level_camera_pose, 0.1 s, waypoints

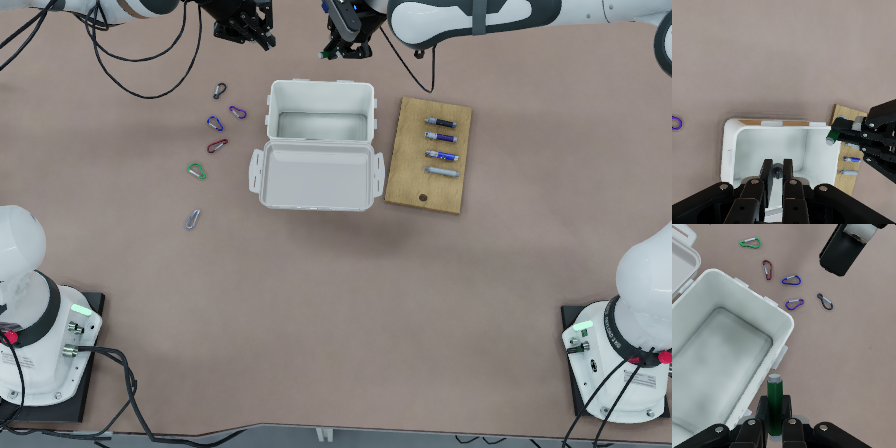R -1 938 799, -47 88 3, -45 -27 85, 13. L -126 885 777, 50 86 2, 86 -50 8, 12. Camera 1123, 1 91 41, 100 -1 0
R500734450453588503455473585013 L468721444550586502586450508012

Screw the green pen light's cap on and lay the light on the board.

R502730451447585501465476591000 L476718450555583499583445511000
